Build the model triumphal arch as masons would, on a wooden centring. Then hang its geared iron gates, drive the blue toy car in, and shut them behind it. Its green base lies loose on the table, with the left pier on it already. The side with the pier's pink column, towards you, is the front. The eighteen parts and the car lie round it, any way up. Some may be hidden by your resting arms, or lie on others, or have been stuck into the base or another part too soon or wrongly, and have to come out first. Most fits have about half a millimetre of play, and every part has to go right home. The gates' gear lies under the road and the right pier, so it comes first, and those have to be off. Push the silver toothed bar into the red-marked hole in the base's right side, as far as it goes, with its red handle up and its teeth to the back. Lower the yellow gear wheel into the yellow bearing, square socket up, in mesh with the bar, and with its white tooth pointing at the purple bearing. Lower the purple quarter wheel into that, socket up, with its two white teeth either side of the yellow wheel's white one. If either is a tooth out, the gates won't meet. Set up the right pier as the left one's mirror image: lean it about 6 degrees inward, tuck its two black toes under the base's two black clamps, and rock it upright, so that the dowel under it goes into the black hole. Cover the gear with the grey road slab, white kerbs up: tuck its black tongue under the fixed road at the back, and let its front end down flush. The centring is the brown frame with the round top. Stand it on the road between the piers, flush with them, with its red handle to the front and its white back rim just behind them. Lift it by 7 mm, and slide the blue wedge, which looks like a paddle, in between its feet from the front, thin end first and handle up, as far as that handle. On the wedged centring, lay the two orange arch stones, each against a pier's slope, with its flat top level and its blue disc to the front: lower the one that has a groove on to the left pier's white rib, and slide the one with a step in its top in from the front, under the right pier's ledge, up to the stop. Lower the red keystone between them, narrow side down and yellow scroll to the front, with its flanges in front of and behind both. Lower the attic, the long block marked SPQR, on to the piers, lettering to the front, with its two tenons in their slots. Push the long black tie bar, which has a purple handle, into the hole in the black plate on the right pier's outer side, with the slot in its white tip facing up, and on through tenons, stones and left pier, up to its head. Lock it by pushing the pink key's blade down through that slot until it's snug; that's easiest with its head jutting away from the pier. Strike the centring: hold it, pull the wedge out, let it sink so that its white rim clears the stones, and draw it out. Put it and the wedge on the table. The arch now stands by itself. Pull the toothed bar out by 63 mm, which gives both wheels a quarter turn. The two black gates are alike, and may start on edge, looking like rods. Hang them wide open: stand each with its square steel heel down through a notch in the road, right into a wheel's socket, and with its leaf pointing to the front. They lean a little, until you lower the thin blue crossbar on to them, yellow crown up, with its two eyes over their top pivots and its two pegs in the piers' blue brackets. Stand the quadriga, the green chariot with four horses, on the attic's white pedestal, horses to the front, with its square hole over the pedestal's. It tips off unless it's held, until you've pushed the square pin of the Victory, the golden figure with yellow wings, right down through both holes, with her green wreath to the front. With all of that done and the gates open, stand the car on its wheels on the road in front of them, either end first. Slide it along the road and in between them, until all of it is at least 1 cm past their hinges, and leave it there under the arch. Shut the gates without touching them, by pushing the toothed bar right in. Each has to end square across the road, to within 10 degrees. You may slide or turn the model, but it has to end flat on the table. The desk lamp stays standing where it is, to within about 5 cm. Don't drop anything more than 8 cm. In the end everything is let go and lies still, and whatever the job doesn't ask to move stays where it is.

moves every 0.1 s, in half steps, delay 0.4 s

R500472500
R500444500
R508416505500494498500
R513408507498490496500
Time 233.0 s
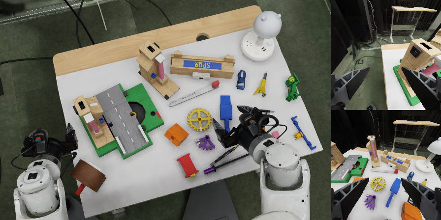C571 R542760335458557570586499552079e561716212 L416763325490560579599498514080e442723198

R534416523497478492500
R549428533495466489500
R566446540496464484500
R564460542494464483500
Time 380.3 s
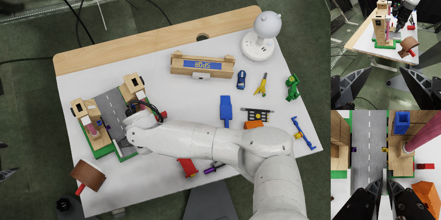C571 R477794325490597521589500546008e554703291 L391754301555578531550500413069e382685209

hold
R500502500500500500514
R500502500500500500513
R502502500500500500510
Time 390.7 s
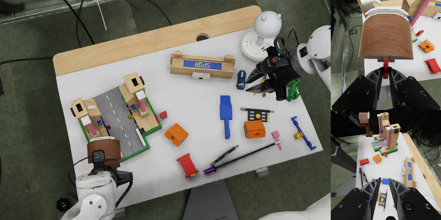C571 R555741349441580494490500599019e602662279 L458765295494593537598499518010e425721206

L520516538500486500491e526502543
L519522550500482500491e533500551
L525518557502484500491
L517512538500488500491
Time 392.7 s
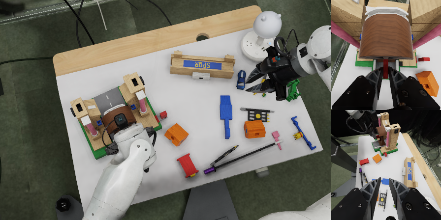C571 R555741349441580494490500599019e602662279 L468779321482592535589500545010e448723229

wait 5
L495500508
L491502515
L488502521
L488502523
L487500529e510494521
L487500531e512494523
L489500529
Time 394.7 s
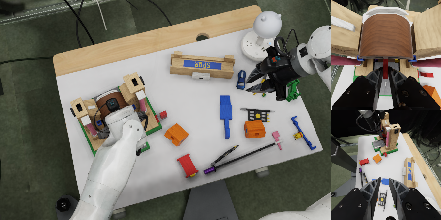C571 R555741349441580494490500599019e602662279 L461779333482592535589500545010e447720238

L502506504
L502504502
hold
hold
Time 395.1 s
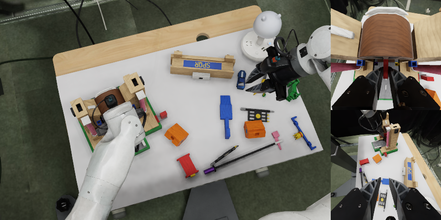C571 R555741349441580494490500599019e602662279 L460779336482592535589500545010e447720240

hold
R499514492509490491500
R498526482520482482500
R496528476524478480507
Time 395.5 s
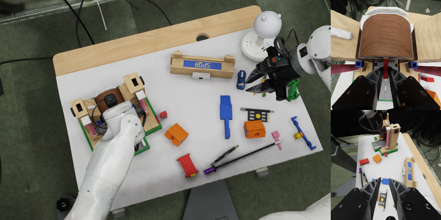C571 R555741349441580494490500599019e602662279 L460780336482592535589500545010e447719241

R500528474522480480507
R500530474522480478508
R498530474522480478505
R499530472522478480506
R499532472520478480500
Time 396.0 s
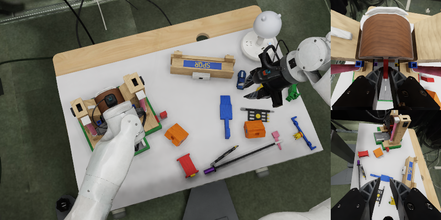C571 R554746346452587499476488596024e604661276 L460780336482592535589500545010e447719241

R499532472520480480506
R496530474522480480505
R497532472522480480506
R497532470520478480500
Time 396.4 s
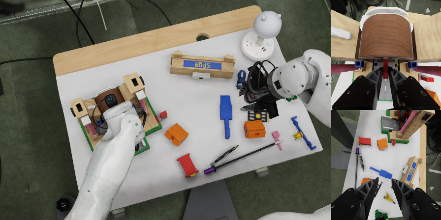C571 R553752342466594508459477588032e606659272 L460780336482592535589500545010e447719241

R497532470520478480506
R497532472522480480500
R495534469520478480506
R495534469520478480500
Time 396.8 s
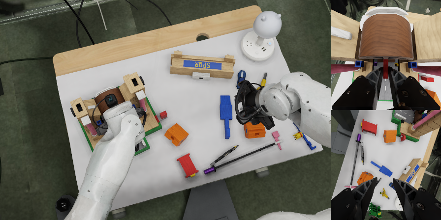C571 R553758338478596520442471576039e607659269 L460780336482592535589500545010e447719241

R493532471520478480500
R489534467520478480500
R489534467520478480500
R489536465518478480500
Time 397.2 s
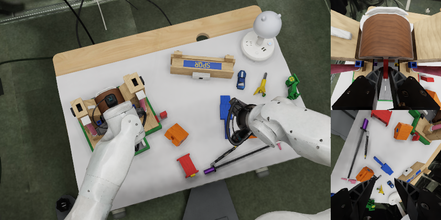C571 R552765333491593536425470559047e607660269 L460780336482592535589500545010e447719241

R491536467518478480500
R489538467518478480500
R489538467518478480500
R491538469520478480500
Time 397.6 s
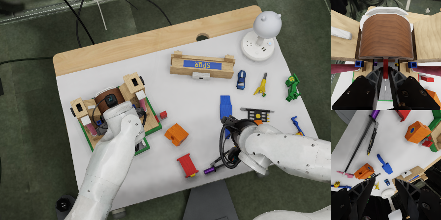C571 R552770329499586550413474541047e606664271 L460780336482592535589500545010e447719241

R491538469520478480500e481552506
R491538467518478478500e480556502
R496544459516480477500
R495542463516480481500
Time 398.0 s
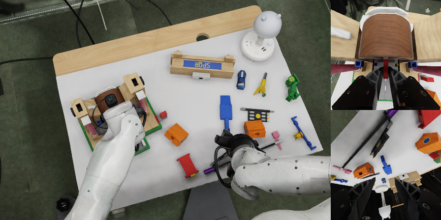C571 R550775325502578562405482526047e603670274 L460780336482592535589500545010e447719241

R492530477511486489500
R497524492505494492500
R498520504503496494500
R499516506502496496500
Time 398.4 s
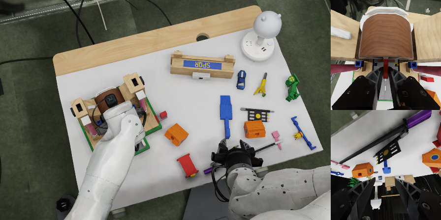C571 R549781321503567575401495509047e599679275 L460780336482592535589500545010e447719241

R500514504502496496500
R500514504
R500514504502496498500
R500512504502496498500e499514490
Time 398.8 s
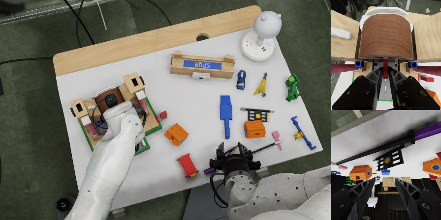C571 R549785320502563578400500504047e596685276 L460780336482592535589500545010e447719241

R500512502502496496500e499514488
R503510494
R503508492
hold
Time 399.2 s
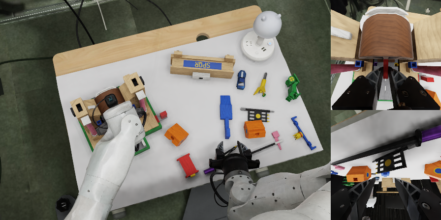C571 R548787322502561579400501501047e595686276 L460780336482592535589500545010e447719241

hold
hold
R503510510500502500478
R502518522500502502478
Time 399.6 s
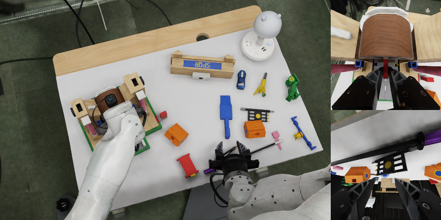C571 R548789322501561580400502500047e595688275 L460780336482592535589500545010e447719241

R500520526500500504487
R500518524
R500512518
R498508516
R499508514
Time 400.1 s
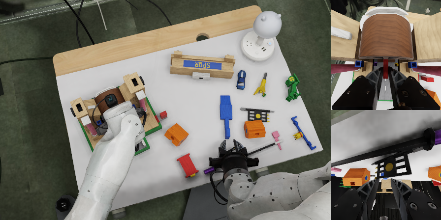C571 R549791324501561579400502501027e594689275 L460780336482592535589500545010e447719241

R499508512
R497508510e499510492
R497506508e501508490
R502508502
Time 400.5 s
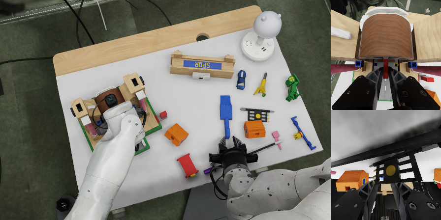C571 R549794328501561579400501501026e592690276 L460780336482592535589500545010e447719241

R502510502
R499506508
R498504504500500500474
R498502500500500500474
